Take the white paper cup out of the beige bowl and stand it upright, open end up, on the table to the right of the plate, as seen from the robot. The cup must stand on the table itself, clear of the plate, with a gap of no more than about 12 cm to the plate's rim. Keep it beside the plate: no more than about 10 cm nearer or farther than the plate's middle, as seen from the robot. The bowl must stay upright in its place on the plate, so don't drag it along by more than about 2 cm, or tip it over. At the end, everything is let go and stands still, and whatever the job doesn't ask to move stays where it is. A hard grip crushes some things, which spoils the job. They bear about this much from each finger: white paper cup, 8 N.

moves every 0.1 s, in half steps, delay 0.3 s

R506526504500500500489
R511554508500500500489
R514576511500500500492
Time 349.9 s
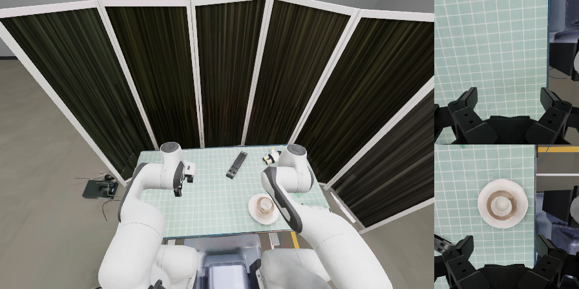C548 R577709358500600501502501400085e578627238 L456711361499600501497501400085e452626242

R515574513
R512566512
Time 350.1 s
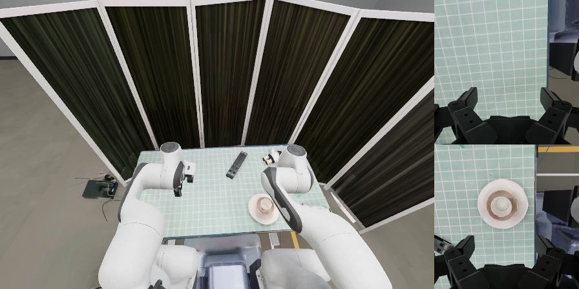C548 R578712358500600501501501400078e578626239 L456711361499600501497501400085e452626242

R511568508
R511572508
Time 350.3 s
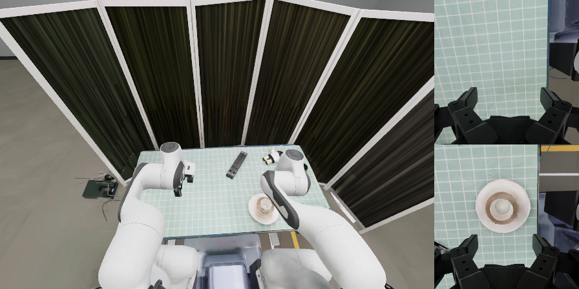C548 R579720359500600501501501400074e578625242 L456711361499600501497501400085e452626242

R511570508
R510568506499500498500
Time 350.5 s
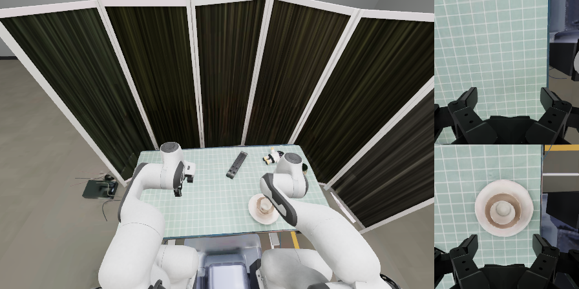C548 R580726360500600501501501400074e578623246 L456711361499600501497501400085e452626242

R507562506
R504554505
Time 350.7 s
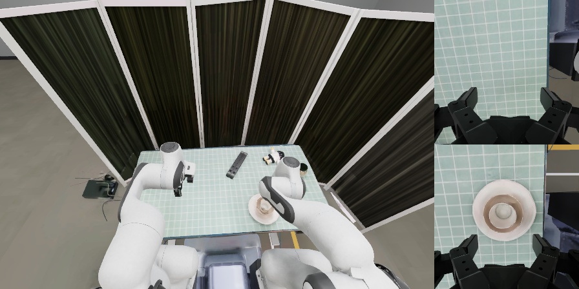C548 R581734360500600501501501400074e578621251 L456711361499600501497501400085e452626242

R504542505
R504526503
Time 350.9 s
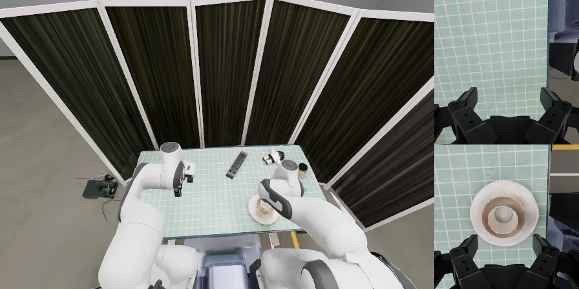C548 R581741361500600501501501400074e578620256 L456711361499600501497501400085e452626242

R504520503
R504520503
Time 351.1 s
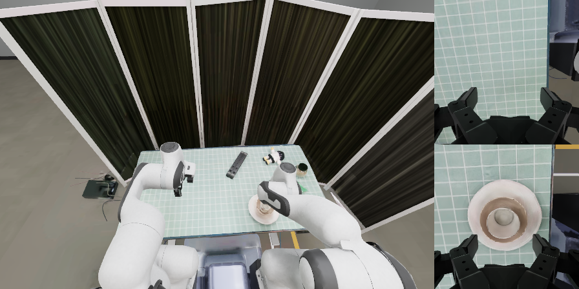C548 R582747361500600500501500400074e578619262 L456711361499600501497501400085e452626242

R504524503
R504520503
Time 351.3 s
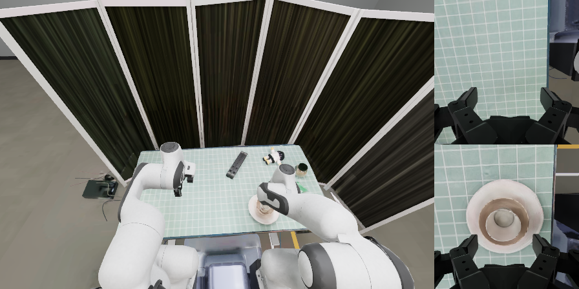C548 R582748361500600501501501400074e578619264 L456711361499600501497501400085e452626242

R503514501
R503514501
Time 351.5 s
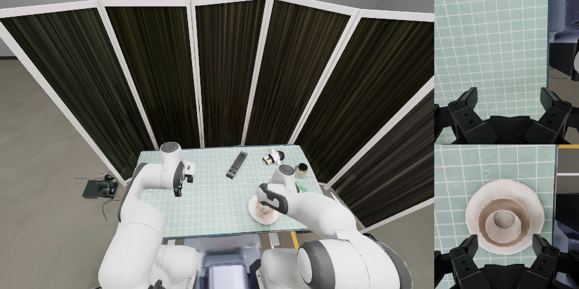C548 R582750361500600501501501400074e578618266 L456711361499600501497501400085e452626242

R503518501
R504516503
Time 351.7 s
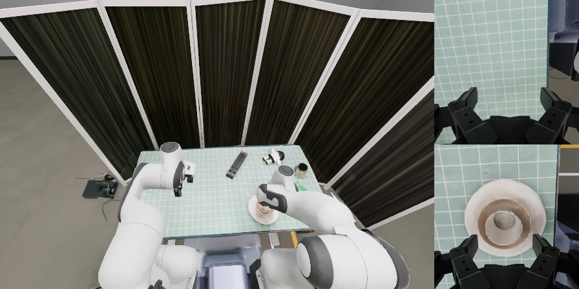C548 R582752361500600501501501400074e578618268 L456711361499600501497501400085e452626242

R503508501
hold
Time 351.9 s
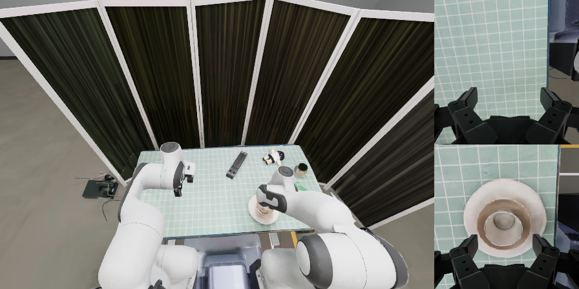C548 R582753361500600501501501400074e578618269 L456711361499600501497501400085e452626242

hold
hold
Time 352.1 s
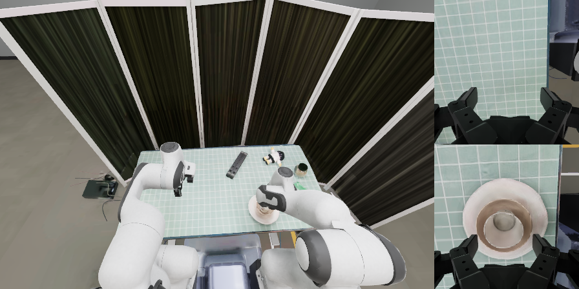C548 R582755361500600501501501400074e578618271 L456711361499600501497501400085e452626242

R499520503
R496540506
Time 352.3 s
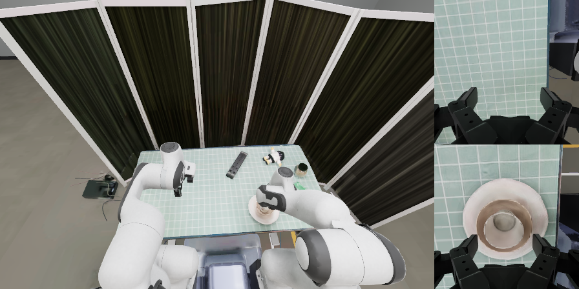C548 R582755361500600501501501400074e578618271 L456711361499600501497501400085e452626242

R496556506
R496554506
R497544504
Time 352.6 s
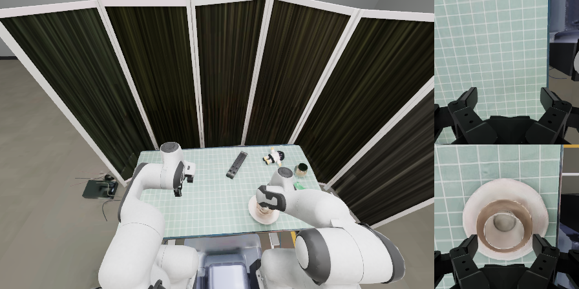C548 R582757362500600501501501400074e578618273 L456711361499600501497501400085e452626242

R498538501
R498532501
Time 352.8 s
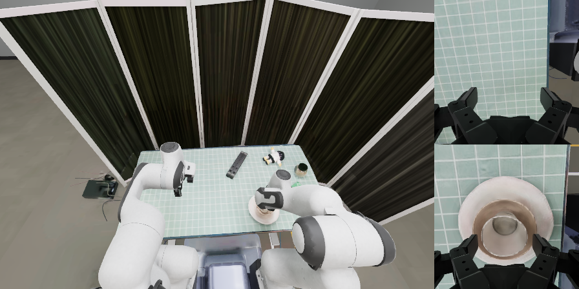C548 R582763362500600500501500400074e579618280 L456711361499600501497501400085e452626242

R498524501
R499520503
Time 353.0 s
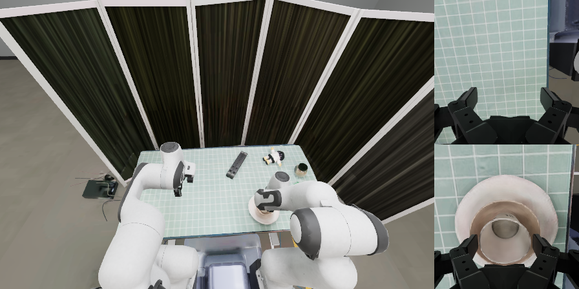C548 R582767362500600501501501400074e579619286 L456711361499600501497501400085e452626242

R499518503
R497516504
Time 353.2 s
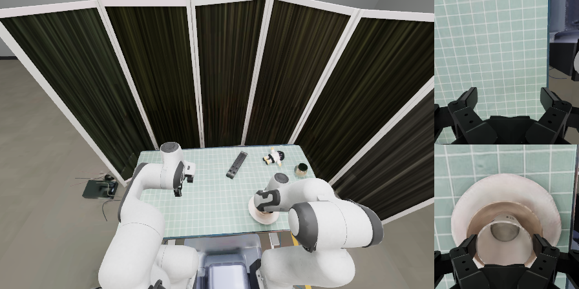C548 R582770362500600501501501400074e579619289 L456711361499600501497501400085e452626242

R498516501
R498516501
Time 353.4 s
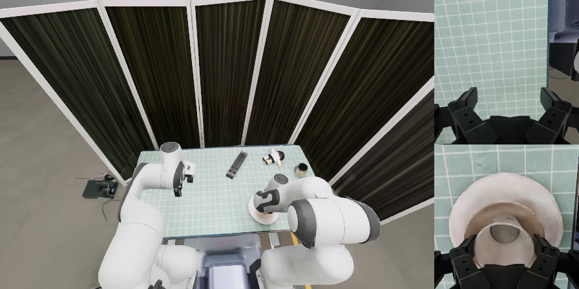C548 R582772362500600501501501400074e579620292 L456711361499600501497501400085e452626242

R498516501
R499508503
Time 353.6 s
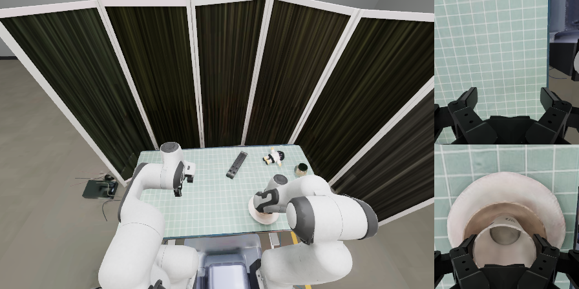C548 R582773362500600501501501400074e579620294 L456711361499600501497501400085e452626242

R497502504
hold
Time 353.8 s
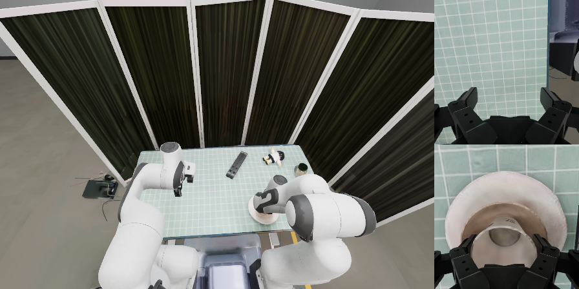C548 R582775362500600501501501400074e579621295 L456711361499600501497501400085e452626242

hold
hold
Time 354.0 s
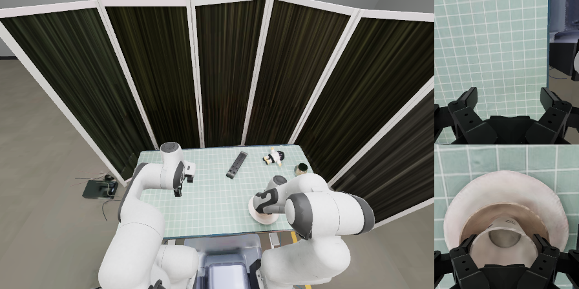C548 R582775362500600501501501400074e579621297 L456711361499600501497501400085e452626242

R497502499498500501490
R499502498498500501490
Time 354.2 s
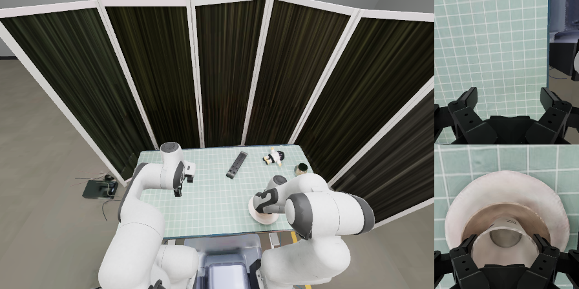C548 R582775362500600501501501400074e579621297 L456711361499600501497501400085e452626242

R500500500498500501492
hold
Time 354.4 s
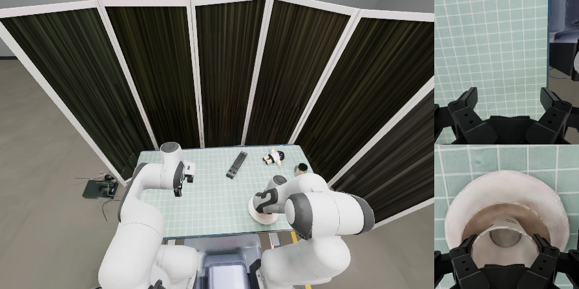C548 R582775362500600501501501400073e579621297 L456711361499600501497501400085e452626242

hold
hold
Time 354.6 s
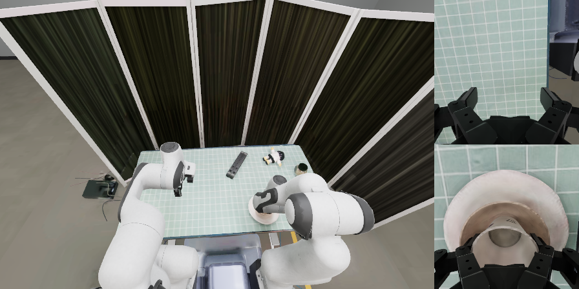C548 R582775362500600500501500400064e579621297 L456711361499600501497501400085e452626242

hold
hold
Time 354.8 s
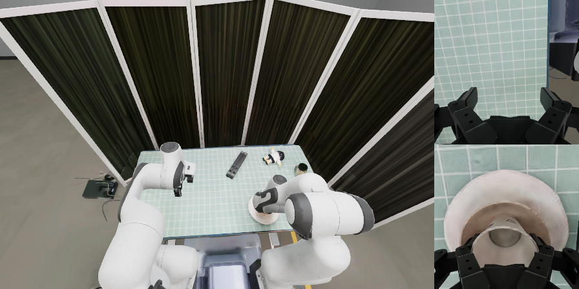C548 R582775362500600500501500400064e579621297 L456711361499600501497501400085e452626242

hold
hold
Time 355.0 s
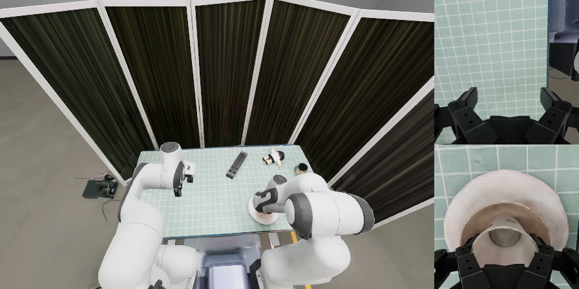C548 R582775362500600500501500400064e579621296 L456711361499600501497501400085e452626242

R500480500
R500460500
R502432499
R503422496
R520426495
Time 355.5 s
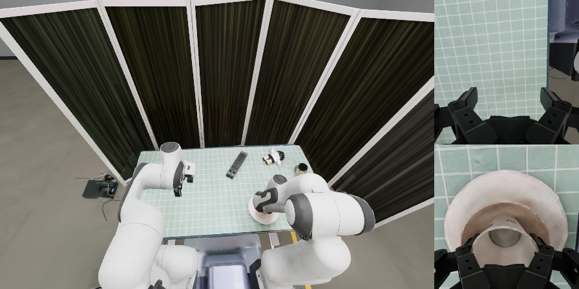C548 R582773362500600500501500400064e579620294 L456711361499600501497501400085e452626242

R536436496
R531466496
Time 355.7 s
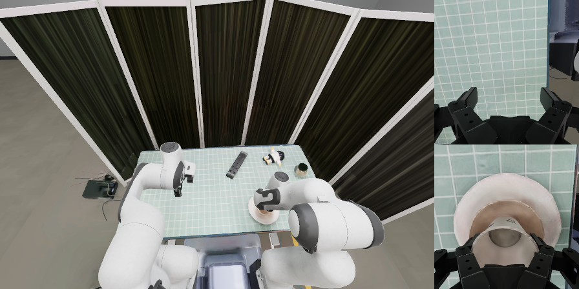C548 R582766363500600500501500400064e579619286 L456711361499600501497501400085e452626242

R511490499
R496504497
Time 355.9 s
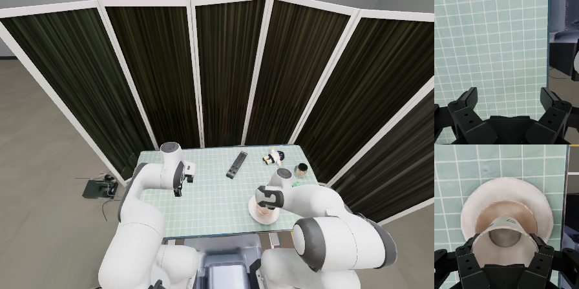C548 R584759362500600500501500400064e579618277 L456711361499600501497501400085e452626242

hold
hold
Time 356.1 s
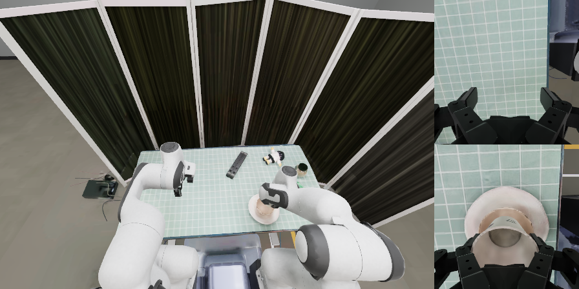C548 R586755362499600500501500400064e579618273 L456711361499600501497501400085e452626242

hold
R530500499
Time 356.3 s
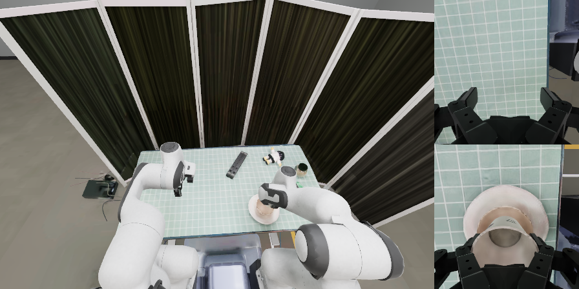C548 R586756362500600499502499400064e579618273 L456711361499600501497501400085e452626242

R557498499
R577498499
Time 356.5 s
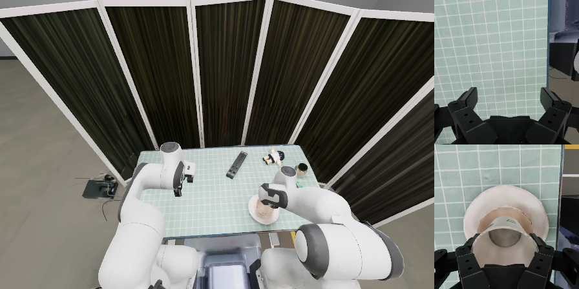C548 R586756362500600500502500400064e579618273 L456711361499600501497501400085e452626242

R573500501
R569502501
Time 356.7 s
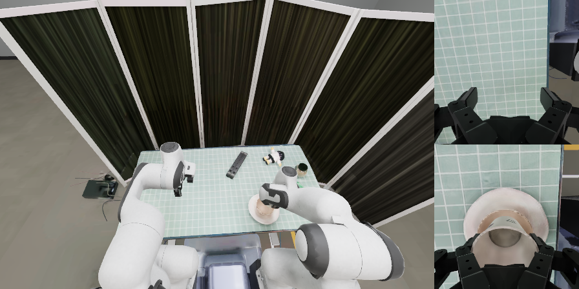C548 R589756362500600500501500400064e579618273 L456711361499600501497501400085e452626242

R572508502
R573510501
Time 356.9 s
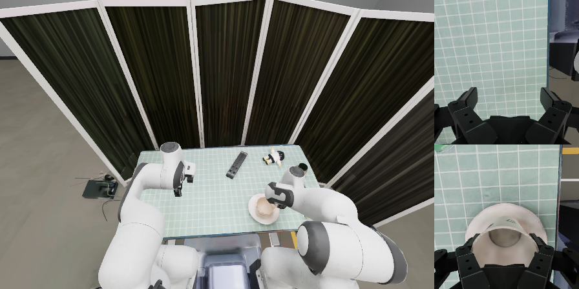C548 R597755362500600500501500400064e580618274 L456711361499600501497501400085e452626242

R572514502
R563528503
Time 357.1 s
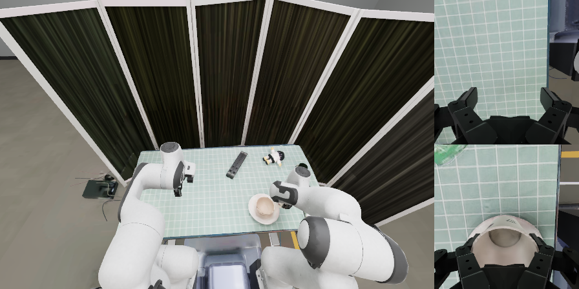C548 R605756362500600500501500400064e582618276 L456711361499600501497501400085e452626242

R556542502
R550552503
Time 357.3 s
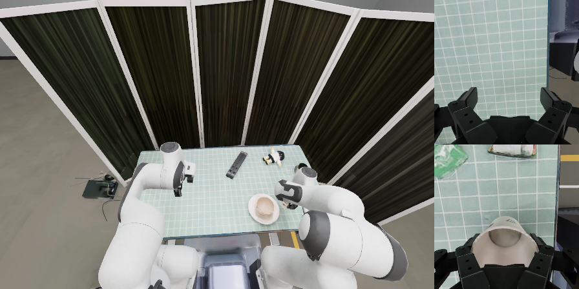C548 R612757362500600500501500400064e583618278 L456711361499600501497501400085e452626242

R535550503
R520542504
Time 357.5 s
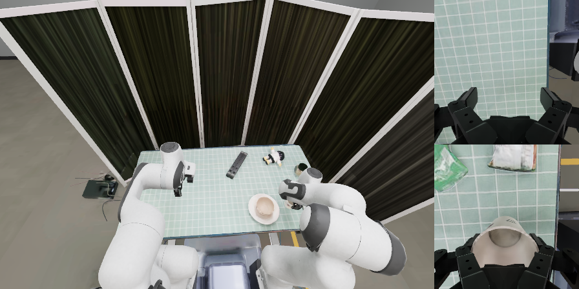C548 R619760362500600500501500400064e585619283 L456711361499600501497501400085e452626242

R505538502
R505526502
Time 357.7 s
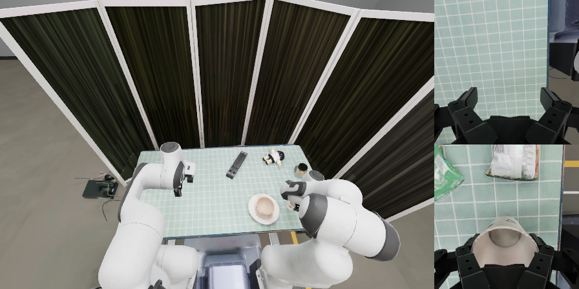C548 R624765361500600500501499400064e587620290 L456711361499600501497501400085e452626242

R504522505
R500520504
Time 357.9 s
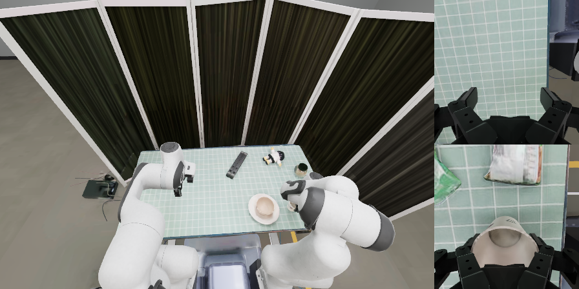C548 R625769361500600499501499400064e588621295 L456711361499600501497501400085e452626242

R499520503
R501518502
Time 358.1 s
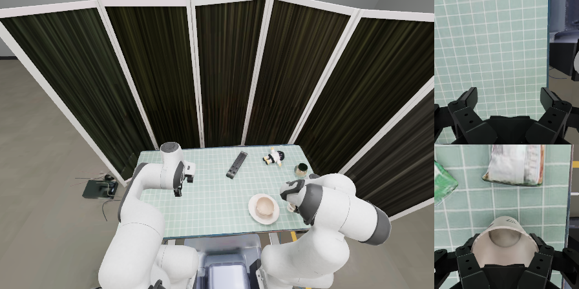C548 R626772361500600500501500400064e589622298 L456711361499600501497501400085e452626242

R502512504
R502514504
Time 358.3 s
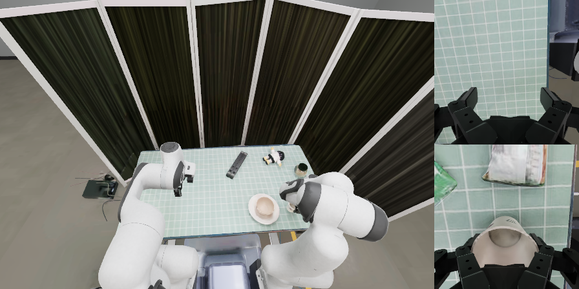C548 R625775362500600499501499400064e589623301 L456711361499600501497501400085e452626242

R499514503
R501514502
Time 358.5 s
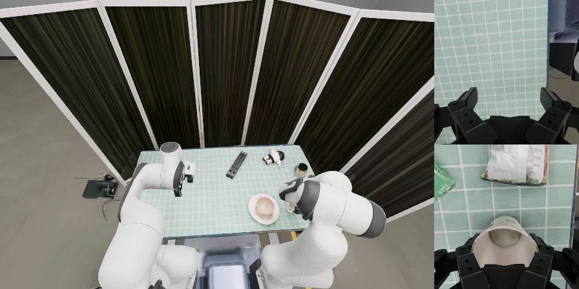C548 R626775362500600500501500400064e590623302 L456711361499600501497501400085e452626242

R501508502
R501504502
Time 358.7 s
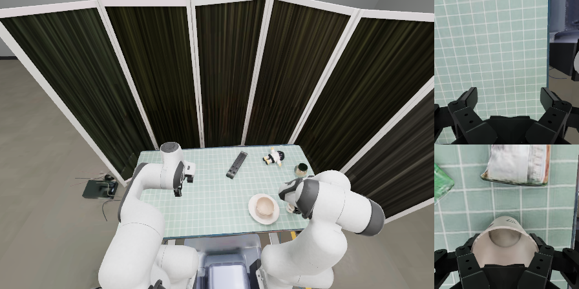C548 R626777362500600500501500400064e590624303 L456711361499600501497501400085e452626242

hold
hold
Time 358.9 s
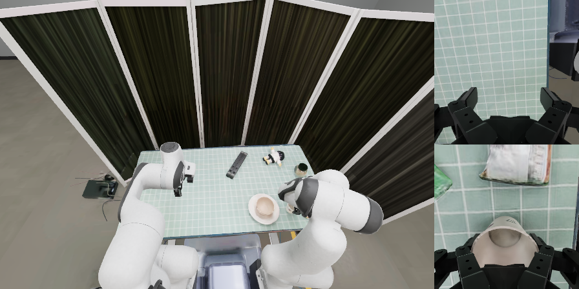C548 R626778362500600500501500400064e590624304 L456711361499600501497501400085e452626242

R501500502500500500521
R501500502500500500521
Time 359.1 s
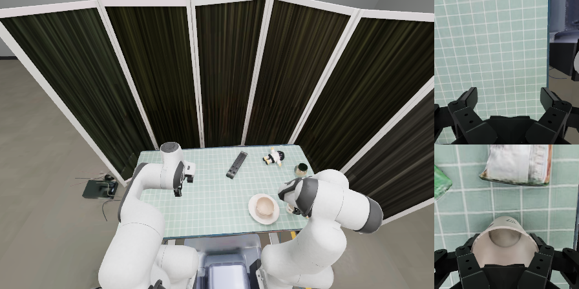C548 R626778362500600500501500400064e590624305 L456711361499600501497501400085e452626242

R501500502500500500518
R500502500500500500510
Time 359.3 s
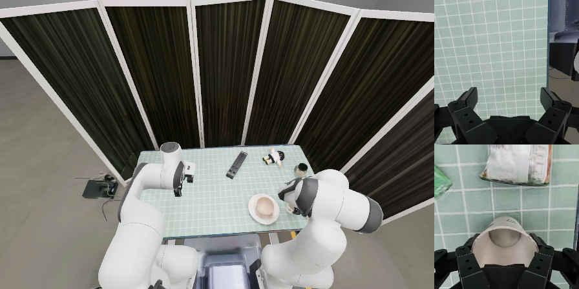C548 R626778362500600500501500400065e590624305 L456711361499600501497501400085e452626242

hold
hold
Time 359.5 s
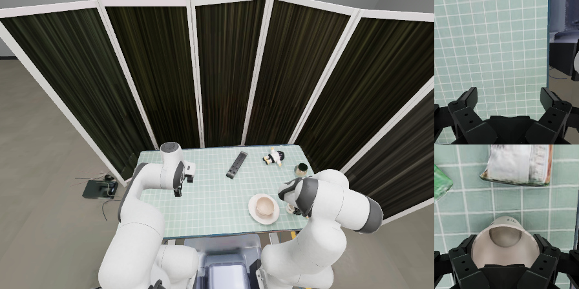C548 R626778362500600500501500400080e590624305 L456711361499600501497501400085e452626242

hold
hold
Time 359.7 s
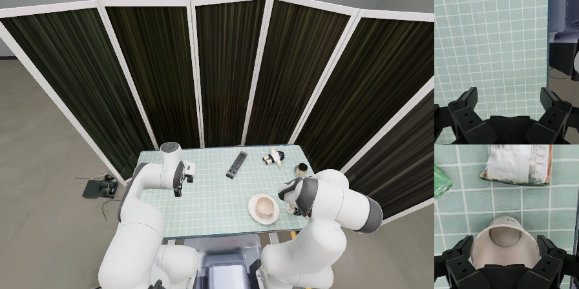C548 R626778362500600500501500400085e590625305 L456711361499600501497501400085e452626242

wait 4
R500474500
R500450500
R499410498
R497394495
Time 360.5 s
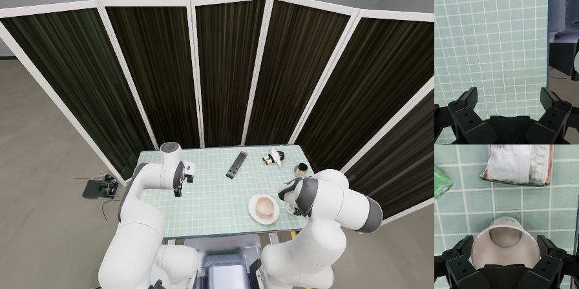C548 R626778362500600500501500400085e590624304 L456711361499600501497501400085e452626242

R497388495
R497390495
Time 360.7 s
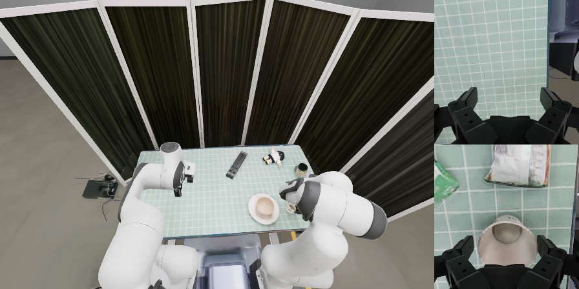C548 R626772363500600500502500400085e589622298 L456711361499600501497501400085e452626242

R500438496
R500480496
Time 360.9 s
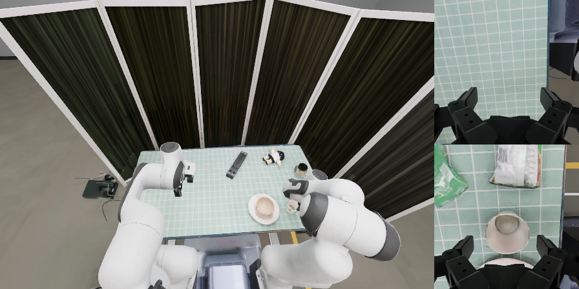C548 R626760363500600501502501400085e587619286 L456711361499600501497501400085e452626242

R501512497
R500506500
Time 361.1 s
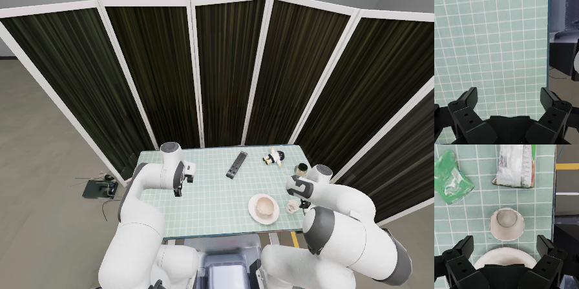C548 R626750362500600501502501400085e585618277 L456711361499600501497501400085e452626242

hold
hold
